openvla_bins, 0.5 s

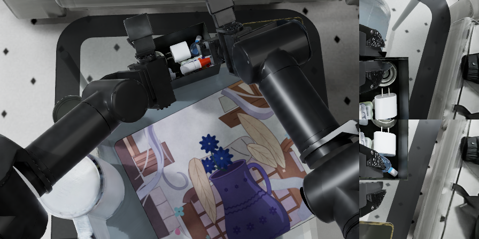R 75 -188 1086, -18 -25 95, 93 -35 9, 7. L -84 -130 1074, -16 -24 96, 95 -31 8, 7. Camera 1065, 0 -24 -97

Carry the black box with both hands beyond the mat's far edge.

129 128 128 128 129 128 116 128 128 128 128 128 127 117
